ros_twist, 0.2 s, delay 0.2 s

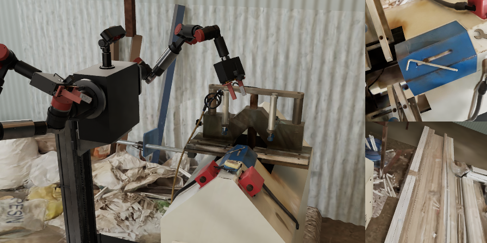R 178 -472 426, 93 1 -36, 12 -95 29, 70. L 570 122 318, 43 -15 -89, -33 -94 0, 70. Camera 946 -1614 836, -32 88 -34, 94 34 0

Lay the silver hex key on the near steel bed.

right_twist: {linear: {x: 0.000, y: 0.000, z: 0.000}, angular: {x: 0.00, y: 0.00, z: 0.00}}
right_gripper: {position: 0.070}
left_twist: {linear: {x: 0.032, y: 0.054, z: -0.236}, angular: {x: 0.13, y: 0.23, z: -0.32}}
left_gripper: {position: 0.058}
